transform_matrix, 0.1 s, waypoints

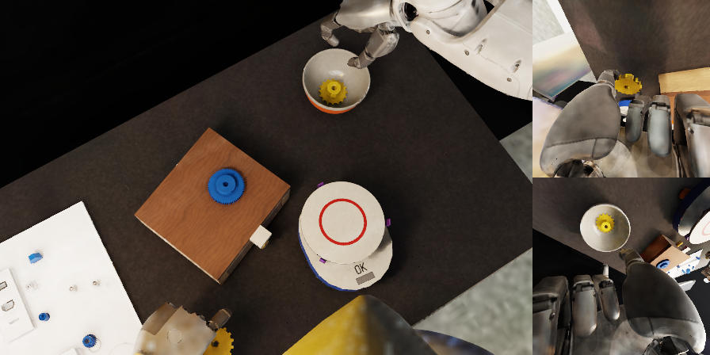R 562 -322 161, 0 13 -99, -100 -8 -1, 35, tips -45 -71 196, -42 -116 199, -22 -78 99, -2 -81 93, 16 -87 81. L 267 107 96, -9 -10 -99, 71 -70 1, 53, tips -49 66 193, -49 135 199, -20 79 100, 0 81 94, 18 85 83. Camera 222 31 955, 26 -15 -95, -50 -86 0
right matrix: 0.083 -0.997 -0.004 0.562 -0.988 -0.083 0.132 -0.322 -0.132 -0.007 -0.991 0.161; gripper: 0.035; thumb: -0.045 -0.071 0.196; index: -0.042 -0.116 0.199; middle: -0.022 -0.078 0.099; ring: -0.002 -0.081 0.093; little: 0.016 -0.087 0.081
left matrix: 0.698 0.710 -0.095 0.267 0.703 -0.704 -0.104 0.107 -0.140 0.006 -0.990 0.096; gripper: 0.053; thumb: -0.049 0.066 0.193; index: -0.049 0.135 0.199; middle: -0.020 0.079 0.100; ring: 0.000 0.081 0.094; little: 0.018 0.085 0.083

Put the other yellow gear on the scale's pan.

right matrix: 0.095 -0.995 -0.013 0.562 -0.986 -0.096 0.139 -0.322 -0.140 -0.001 -0.990 0.161; gripper: 0.038; thumb: -0.045 -0.072 0.196; index: -0.041 -0.115 0.199
left matrix: 0.697 0.710 -0.103 0.266 0.703 -0.704 -0.098 0.107 -0.142 -0.004 -0.990 0.096; gripper: 0.011
